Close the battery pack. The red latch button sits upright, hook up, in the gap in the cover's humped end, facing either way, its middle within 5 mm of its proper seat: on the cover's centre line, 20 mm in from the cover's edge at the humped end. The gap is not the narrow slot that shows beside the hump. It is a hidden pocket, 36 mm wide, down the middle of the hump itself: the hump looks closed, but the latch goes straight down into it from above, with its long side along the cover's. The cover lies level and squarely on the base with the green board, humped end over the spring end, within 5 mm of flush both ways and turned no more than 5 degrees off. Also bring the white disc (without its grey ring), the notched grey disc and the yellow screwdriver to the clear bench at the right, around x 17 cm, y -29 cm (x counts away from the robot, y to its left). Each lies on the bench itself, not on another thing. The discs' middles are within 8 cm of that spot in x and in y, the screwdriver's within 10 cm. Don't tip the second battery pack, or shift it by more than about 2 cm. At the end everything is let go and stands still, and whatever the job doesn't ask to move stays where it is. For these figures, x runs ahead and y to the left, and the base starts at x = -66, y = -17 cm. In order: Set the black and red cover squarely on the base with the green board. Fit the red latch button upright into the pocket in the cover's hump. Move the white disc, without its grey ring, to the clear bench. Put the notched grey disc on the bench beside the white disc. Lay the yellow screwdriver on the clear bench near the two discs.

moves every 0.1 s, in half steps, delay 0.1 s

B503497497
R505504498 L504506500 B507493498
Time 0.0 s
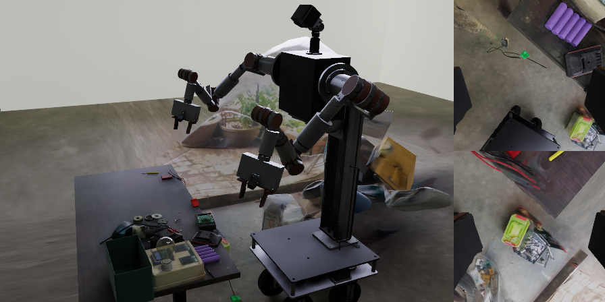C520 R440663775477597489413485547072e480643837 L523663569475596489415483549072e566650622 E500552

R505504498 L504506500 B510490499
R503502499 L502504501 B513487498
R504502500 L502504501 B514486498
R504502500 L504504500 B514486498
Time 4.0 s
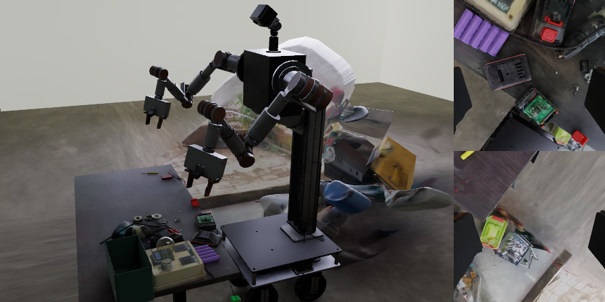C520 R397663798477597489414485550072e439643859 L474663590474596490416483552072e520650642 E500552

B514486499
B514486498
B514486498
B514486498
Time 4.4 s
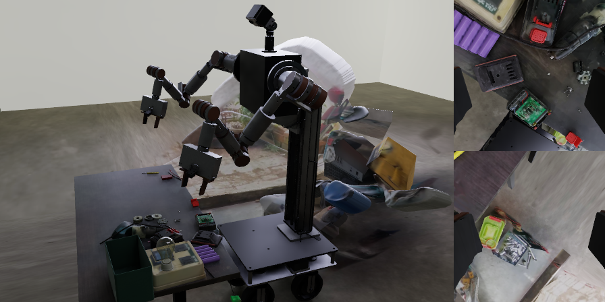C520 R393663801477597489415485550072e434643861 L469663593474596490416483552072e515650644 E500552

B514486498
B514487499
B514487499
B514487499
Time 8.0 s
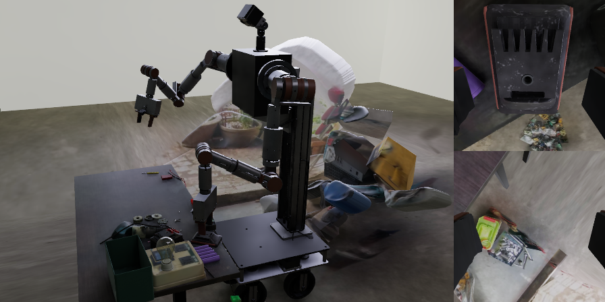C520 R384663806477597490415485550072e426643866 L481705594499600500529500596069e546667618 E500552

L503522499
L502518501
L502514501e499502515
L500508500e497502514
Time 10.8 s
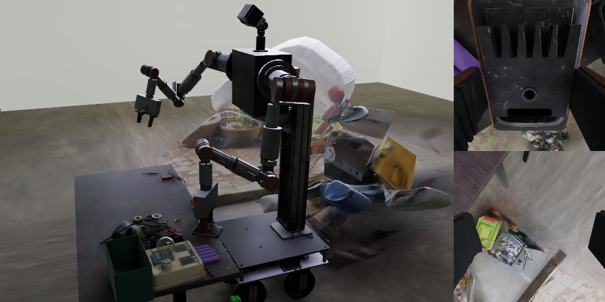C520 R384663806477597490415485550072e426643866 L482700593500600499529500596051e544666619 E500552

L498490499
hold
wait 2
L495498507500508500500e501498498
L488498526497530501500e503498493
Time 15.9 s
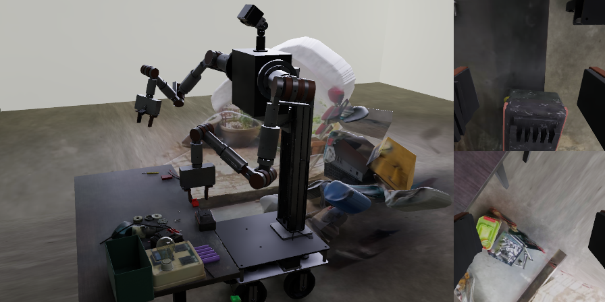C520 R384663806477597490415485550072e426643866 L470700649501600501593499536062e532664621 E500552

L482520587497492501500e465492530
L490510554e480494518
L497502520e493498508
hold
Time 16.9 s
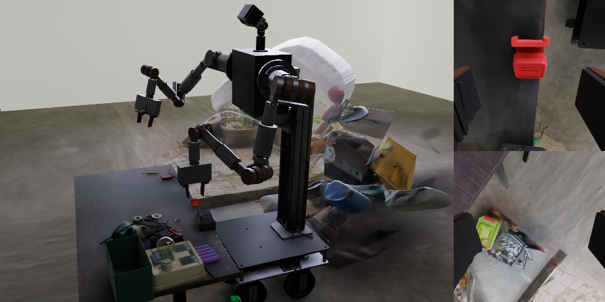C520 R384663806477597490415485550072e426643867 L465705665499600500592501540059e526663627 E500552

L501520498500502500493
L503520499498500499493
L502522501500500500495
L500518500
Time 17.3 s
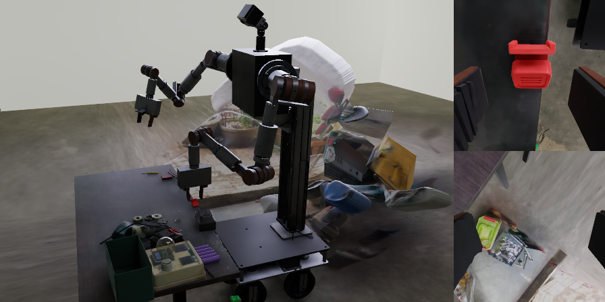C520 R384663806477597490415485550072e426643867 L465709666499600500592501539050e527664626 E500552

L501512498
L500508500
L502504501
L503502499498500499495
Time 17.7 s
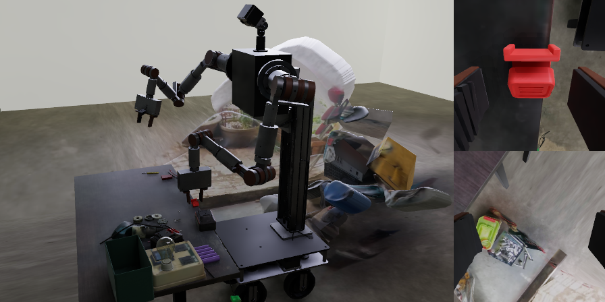C520 R384663806477597490415485550072e426643867 L465712666499600501592501539050e528664626 E500552

L500500500500500500495
L500498500500500500493
L500498500500500500495
L500500500500502500493
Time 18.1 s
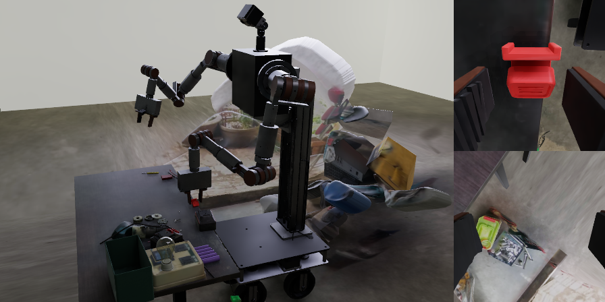C520 R384663806477597490415485550072e426643867 L465712666499600500592501539043e528664626 E500552

L500500500500500500495
L500500500500500500493
L500500500500500500495
L500498500500500500493
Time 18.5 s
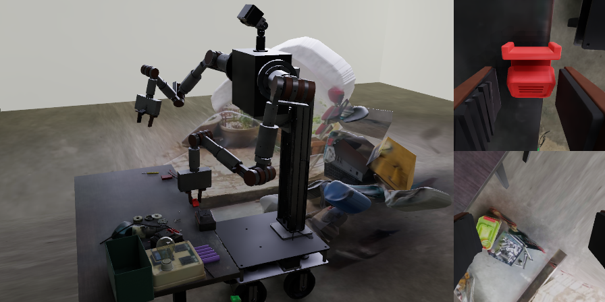C520 R384663806477597490415485550072e426643867 L465712665499600500592501539034e528664626 E500552

L500498500500500500495
L500500500500500500493
L500500500500500500495
L500498500500500500493
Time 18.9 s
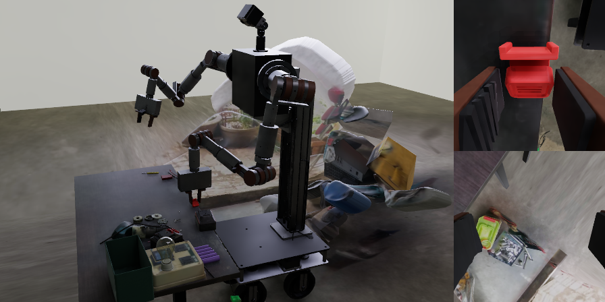C520 R384663806477597490415485550072e426643867 L465712665499600500592501539030e528664626 E500552

L500498500500500500507
hold
L500488500
L500476500
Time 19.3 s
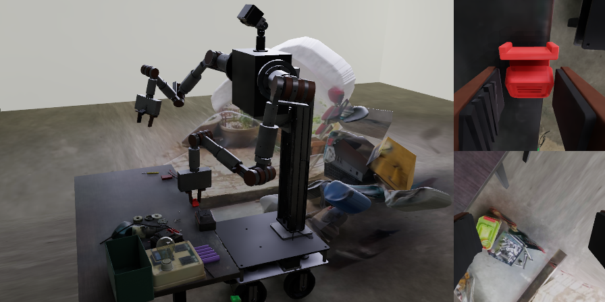C520 R384663806477597490415485550072e426643867 L465712665499600500592501539030e528664626 E500552

L500472500
L497470501
L497482501
L499482502
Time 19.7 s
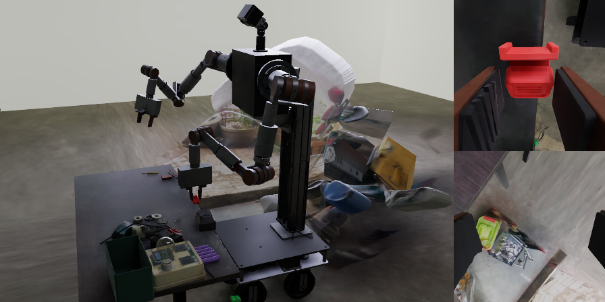C520 R384663806477597490415485550072e426643867 L466708665500600500592501539030e527664626 E500552

L500474500
L498472499
L500472500
L499482502
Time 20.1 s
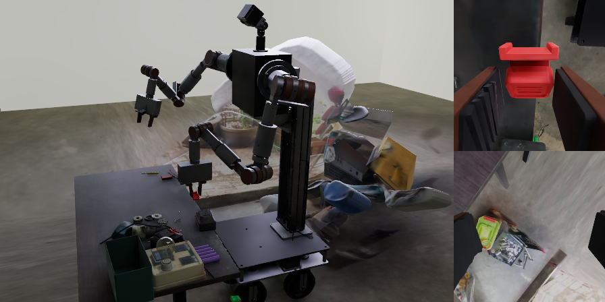C520 R384663806477597490415485550072e426643867 L466703665500600499592500539030e525663627 E500552

L497482501
L500474500
L499472502
L497472501
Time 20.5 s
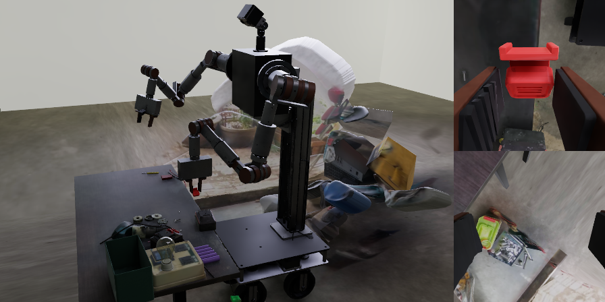C520 R384663806477597490415485550072e426643867 L466698665500600499592500539030e523662628 E500552

L498482499
L500494500
hold
hold
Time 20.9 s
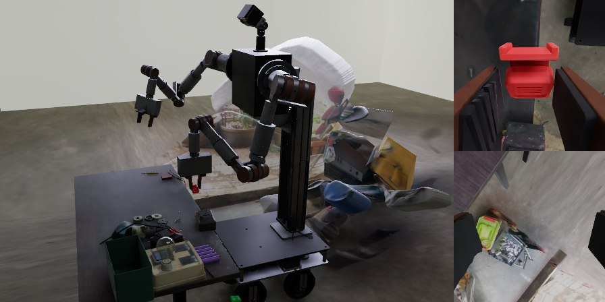C520 R384663806477597490415485550072e426643867 L466695665499600500592501539030e522662628 E500552

hold
L502500490e504500495
L506504460503504499500e519504484
L516508423503508497500e537510469
L527510393503506497500e552510457
L535506372503508497500e561510450
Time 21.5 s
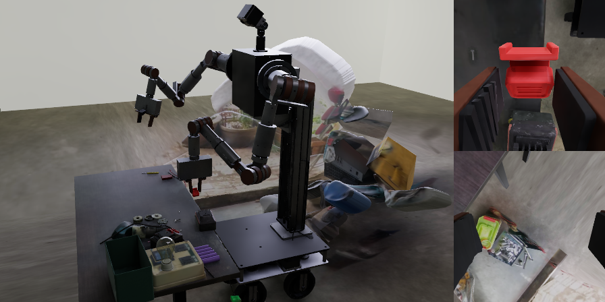C520 R384663807477597490415485551072e426643867 L467695654500600502594499534030e527663624 E500552

L543502360500508500500e566506448
L548496364497508501500e567504450
L547492379497508503500e560500458
L537490405497506503500e548498469
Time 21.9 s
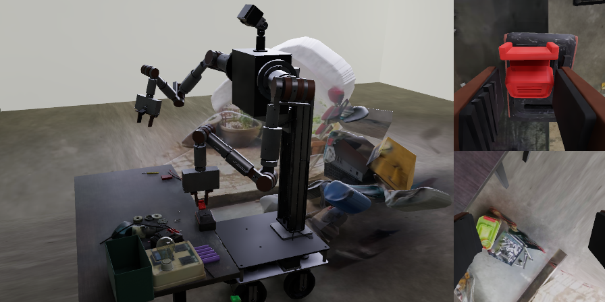C520 R384663807477597490415485551072e426643867 L476695625500600502596500527030e540665614 E500552

L525492443497504501500e528498481
L510496480e511498493
L503500497
hold
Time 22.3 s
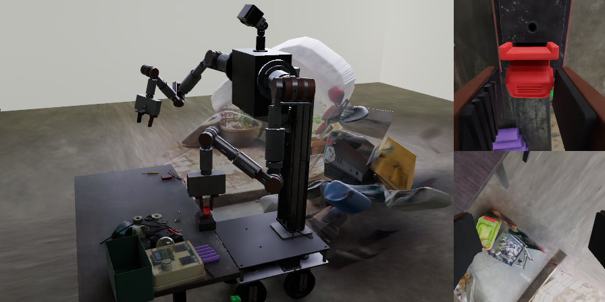C520 R384663806477597490415485550072e426643866 L481694615499600500597501525030e546665610 E500552

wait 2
L501506498e504500500
L504522495e515502499
L505526493e519502501
L504514495e509500499
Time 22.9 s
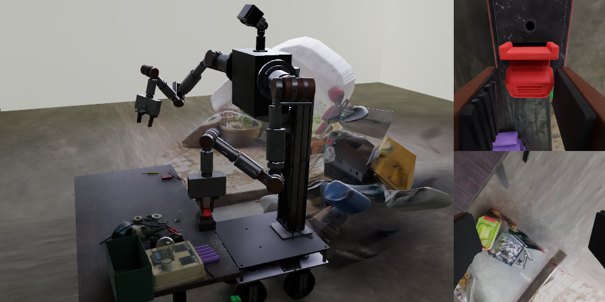C520 R384663806477597490415485550072e426643866 L482697614499600501597501524030e548665610 E500552

hold
hold
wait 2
L500502500
L501504498
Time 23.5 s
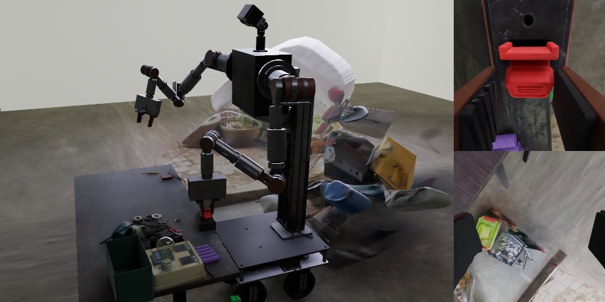C520 R384663806477597490415485550072e426643866 L482698614499600500597501524030e549665610 E500552

L501510498
L500516500
L502514501
L502512501
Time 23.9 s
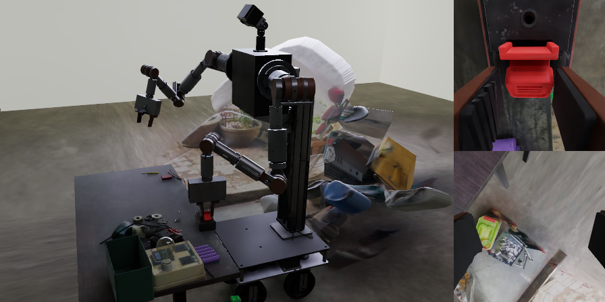C520 R384663806477597490415485550072e426643866 L482701614499600501597501524030e550665610 E500552

L500508500
L500504500
L500502500500500500514
L500500500500500500509
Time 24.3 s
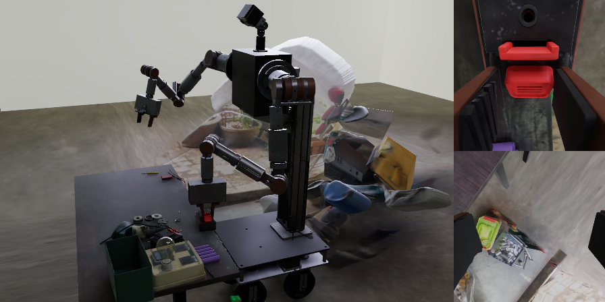C520 R384663806477597490415485550072e426643866 L482702614499600500597501525035e551665610 E500552

hold
hold
hold
L500488500
L500476500
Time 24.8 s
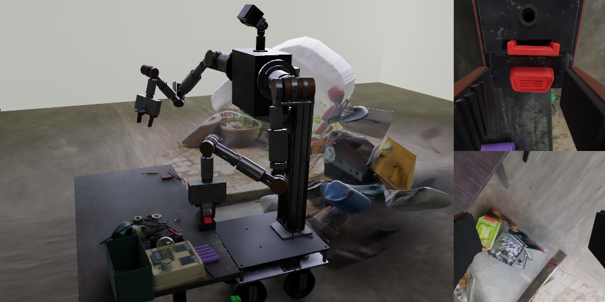C520 R384663806477597490415485550072e426643866 L482702614499600500597501525040e551665610 E500552

L498478499
L498478499500500500517
L500472500500500500517e482500508
L498470499e483498506
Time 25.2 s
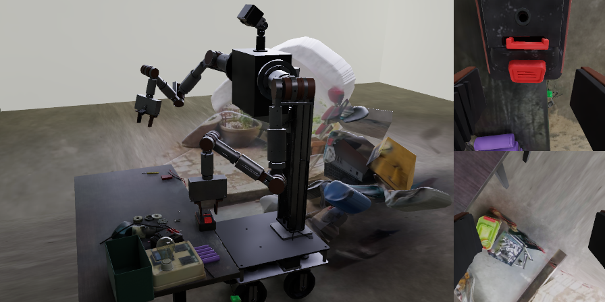C520 R384663806477597490415485550072e426643866 L483698613500600500597500524055e549665610 E500552

L497472503
L497476501
L498488499
hold
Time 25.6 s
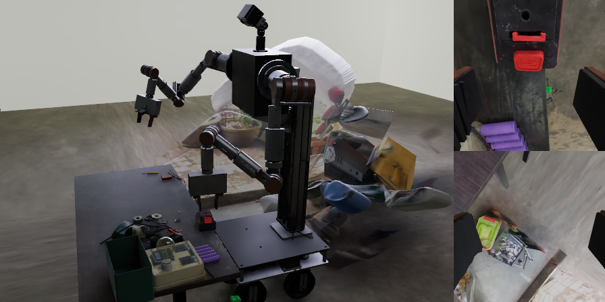C520 R384663806477597490415485550072e426643866 L483693613500600500597500524057e546664610 E500552

hold
hold
L495500502500498500500e496498500
L483506506500492500500e488498504
L465510513502482501500e476496506
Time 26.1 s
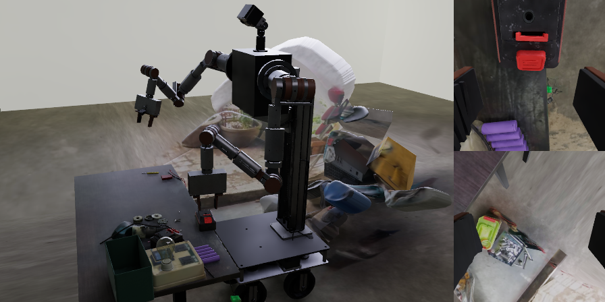C520 R384663806477597490415485550072e426643866 L482693613500600500597500526057e544664610 E500552

L450516520503474499500e462494509
L437520526503470499500e451490512
L427520530503466499500e446488514
L420522532503460499500e439484516
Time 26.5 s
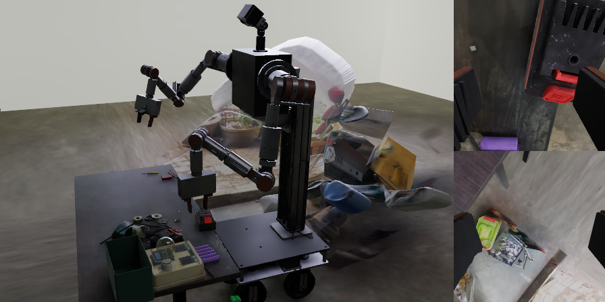C520 R384663806477597490415485550072e426643866 L470697618500600502589499546057e536663612 E500552

L415520534503458499500e435480519
L416520537501458498500e433476520
L416518537499456497500e433472520
L418514536499456497500e433470520
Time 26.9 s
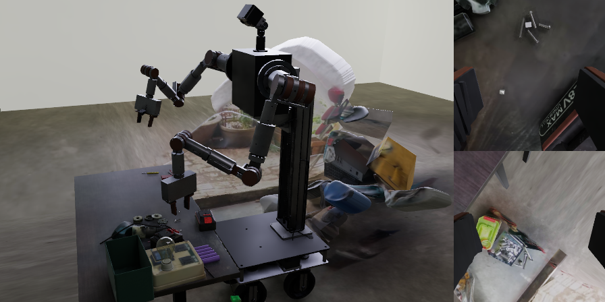C520 R384663806477597490415485550072e426643866 L452702625501600503568497573057e523659616 E500552

L424512531498458499500e438468517
L430508527497460501500e444468518
L438506524496464499500e449468517
L447504521496470499500e456470516
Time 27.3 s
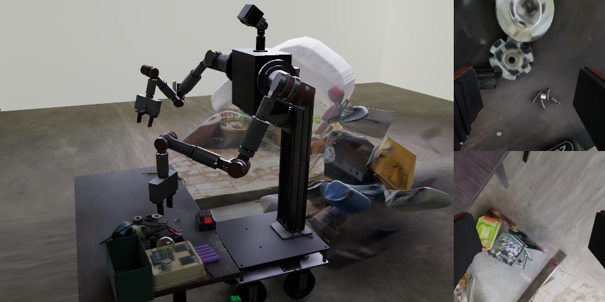C520 R384663806477597490415485550072e426643866 L436705632500600502540498592057e510652620 E500552

L458502514497476501500e467476513
L472500511497482501500e478484509
L485498507498490499500e485488505
L493498502e495494502
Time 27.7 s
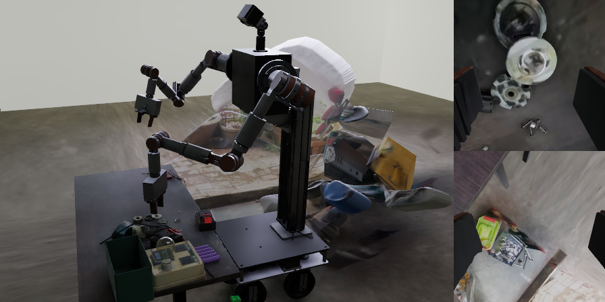C520 R384663806477597490415485550072e426643866 L428706635500600500524500597057e503648623 E500552

hold
hold
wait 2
L499508502
L499518504
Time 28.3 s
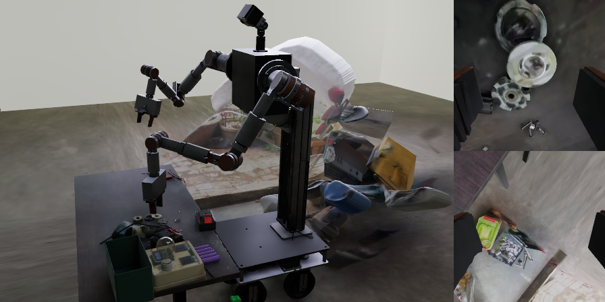C520 R384663806477597490415485550072e426643866 L427706635500600500523500597057e502647623 E500552

L500522504
L501522503
L500520500
L500520500
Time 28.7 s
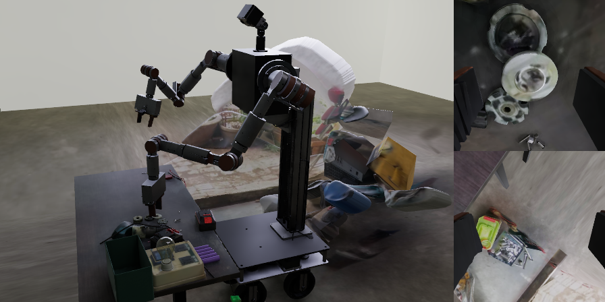C520 R384663806477597490415485550072e426643866 L426710636500600500523500597057e502647624 E500552

L500512500
L502508501
L500510500
L500508500
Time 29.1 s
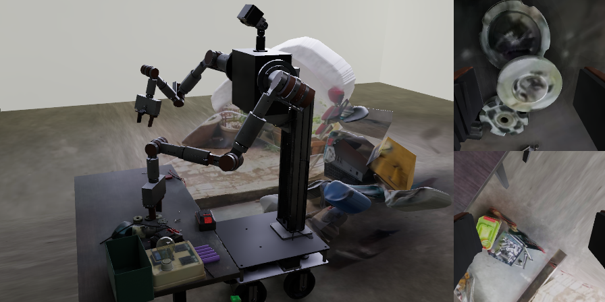C520 R384663806477597490415485550072e426643866 L426713636500600500523500597057e503648624 E500552

L500504500
L500502500500500500495
L502500501500500500495
L500498500500500500494
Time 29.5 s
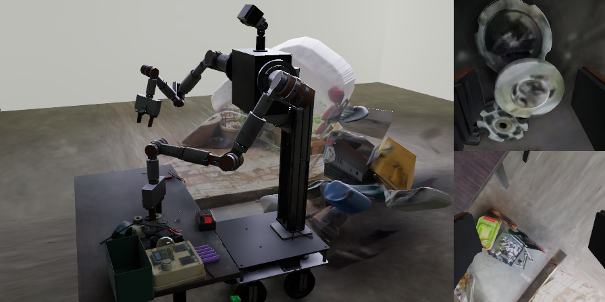C520 R384663806477597490415485550072e426643866 L426714636500600500523500597054e503648624 E500552

L500500500500500500494
L500500500500500500494
L500498500500500500494
L500498500500500500494
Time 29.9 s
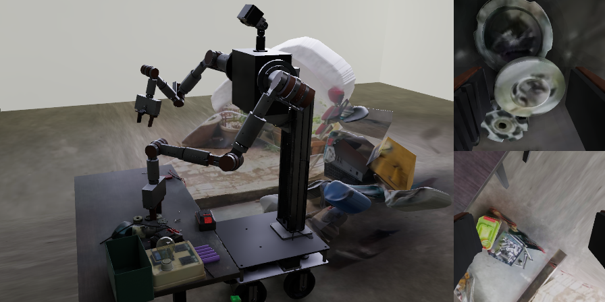C520 R384663806477597490415485550072e426643866 L426714636500600500523500597046e503648624 E500552

L500500500500500500494
L500500500500500500494
L500500500500500500495
L500498500500500500495
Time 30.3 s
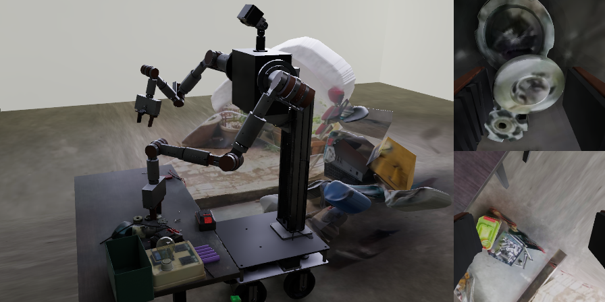C520 R384663806477597490415485550072e426643866 L426714636500600500523500597044e503648624 E500552

L502486501500500500507
L500476500
L498472499
L498472499
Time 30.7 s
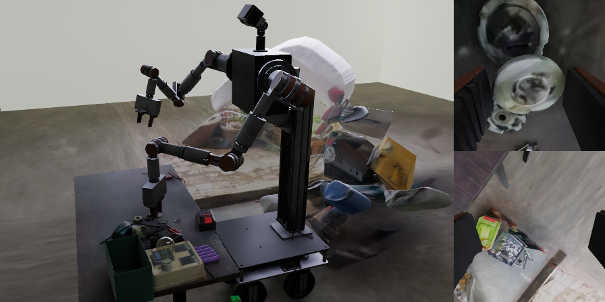C520 R384663806477597490415485550072e426643866 L427712636500600500524500597044e503648624 E500552

L498472499
L500484500
L500496500
hold
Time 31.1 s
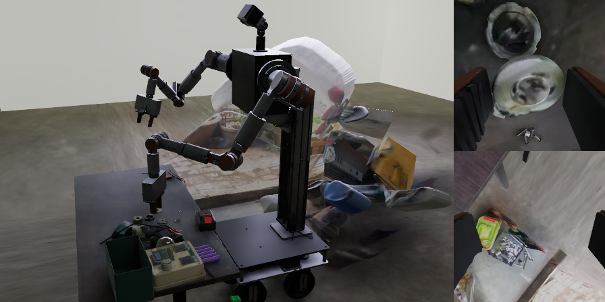C520 R384663806477597490415485550072e426643866 L427707637500600500524500597044e502647624 E500552

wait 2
L493502514e494496504
L477506551503494499500e476482519
L463510593505490498500e457466535
L456510618504486500500e444452547
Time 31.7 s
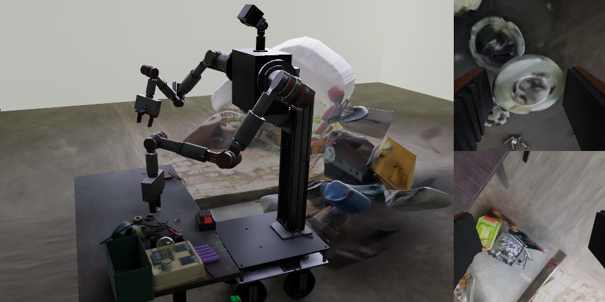C520 R384663806477597490415485550072e426643866 L424709643501600501519499598044e498644627 E500552

L456506618501482498500e438442556
L460504607498480499500e441434561
L462496584495480502500e449436556
L471494555495484502500e462446545
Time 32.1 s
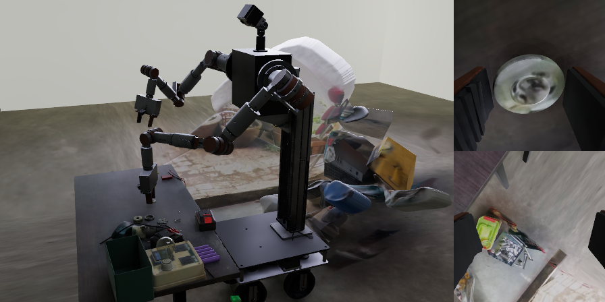C520 R384663806477597490415485550072e426643866 L415711668501600502504498600044e487633637 E500552

L481494529497490501500e479466528
L492496510e491484514
hold
hold
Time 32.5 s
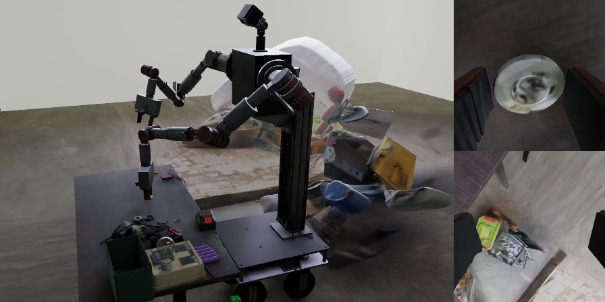C520 R384663807477597490415485551072e426643867 L411710674500600500498500600044e482626643 E500552

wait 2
L500504500
L500512500
L502514501
L502514501
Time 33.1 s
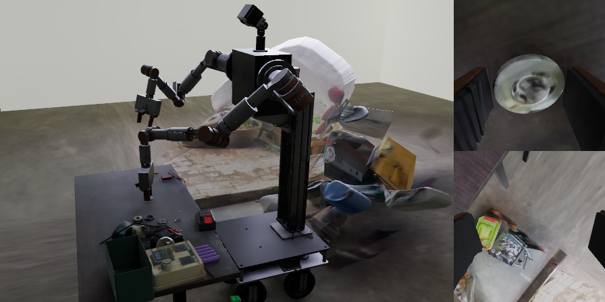C520 R384663807477597490415485551072e426643867 L411712674500600501497499600044e482626644 E500552

L500512500
L500512500
L500508500e493488495
L500504500e493488491
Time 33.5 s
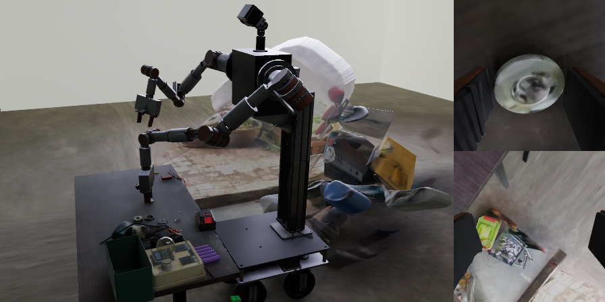C520 R384663807477597490415485551072e426643867 L411715675500600501498499600044e482626645 E500552

L499500497497500501514
L501498498497500501516
hold
hold
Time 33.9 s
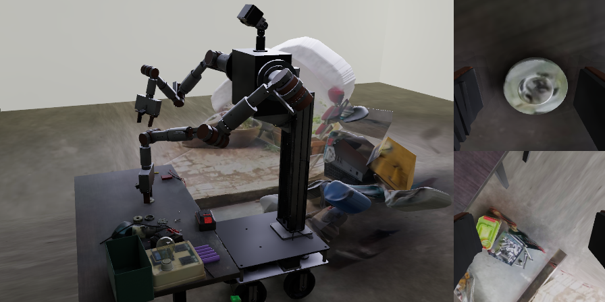C520 R384663807477597490415485551072e426643867 L411714675499600500498500600058e481625644 E500552

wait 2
L500488500
L500476500
L498472499
L498472499
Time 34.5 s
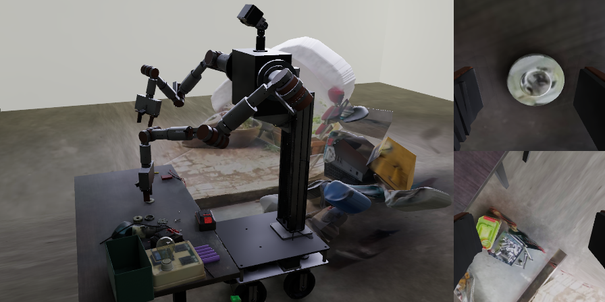C520 R384663807477597490415485551072e426643867 L411711675499600500498500600058e481625643 E500552

L500472500
L500474500
L500486500
hold
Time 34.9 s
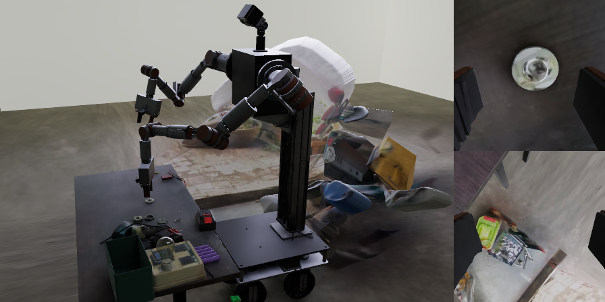C520 R384663807477597490415485551072e426643867 L411706675499600500498500600058e481625641 E500552

hold
hold
L501500496501496498500e501502496
L511504487503484497500e509514486
L521508473503470497500e522532470
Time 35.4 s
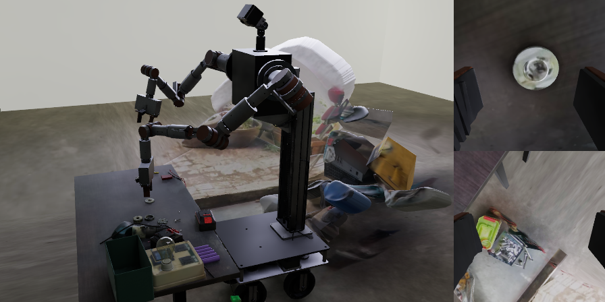C520 R384663807477597490415485551072e426643867 L411706674500600501495499600058e482626640 E500552

L529512455503460497500e531544458
L536514439503450497500e543552448
L540512425503442497500e551556444
L543506412501436498500e558556442
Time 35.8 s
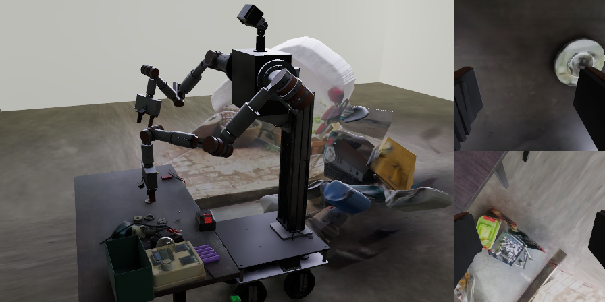C520 R384663807477597490415485551072e426643867 L417708664501600504461497592058e488634631 E500552

L548502400498434499500e561552444
L548500398498438499500e562546446
L547496402496442500500e558538453
L543494413496450500500e551530461
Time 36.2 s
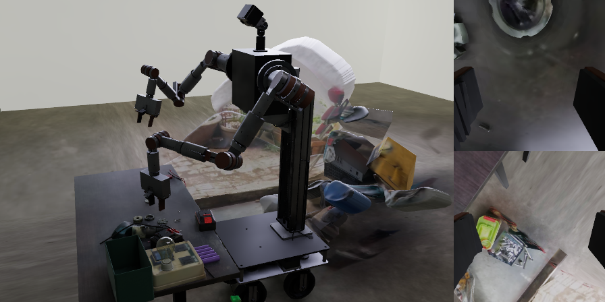C520 R384663807477597490415485551072e426643867 L427708642500600503422498562058e500645620 E500552

L533494433496464500500e541520470
L519494460497480501500e524512481
L507498486499494502500e511504493
L503500497
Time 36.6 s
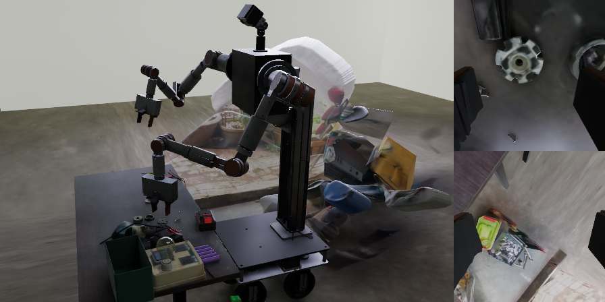C520 R384663806477597490415485550072e426643867 L433707630499600501409499543058e508649614 E500552

hold
hold
hold
L501508496
L505518493
